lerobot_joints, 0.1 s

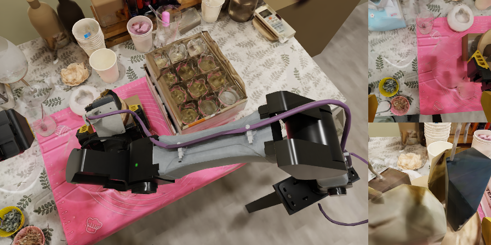R joints 67 122 89 -18 58 45, 323 139 127, 91 -2 -41, -1 -100 3, 91. L joints 12 78 97 -84 6 11, 272 313 291, 43 -1 -90, 0 -100 1, 93. Camera 30 89 685, 35 -16 -92, -42 -91 0
{"right_j1.pos": 67.4, "right_j2.pos": 122.4, "right_j3.pos": 89.2, "right_j4.pos": -17.7, "right_j5.pos": 58.0, "right_j6.pos": 44.6, "right_grip.pos": 97, "left_j1.pos": 12.2, "left_j2.pos": 78.0, "left_j3.pos": 96.8, "left_j4.pos": -84.3, "left_j5.pos": 5.6, "left_j6.pos": 11.0, "left_grip.pos": 100}

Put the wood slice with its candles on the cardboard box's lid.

{"right_j1.pos": 66.2, "right_j2.pos": 123.4, "right_j3.pos": 91.3, "right_j4.pos": -21.1, "right_j5.pos": 62.7, "right_j6.pos": 50.6, "right_grip.pos": 83, "left_j1.pos": 12.2, "left_j2.pos": 78.0, "left_j3.pos": 96.8, "left_j4.pos": -84.3, "left_j5.pos": 5.6, "left_j6.pos": 11.0, "left_grip.pos": 100}
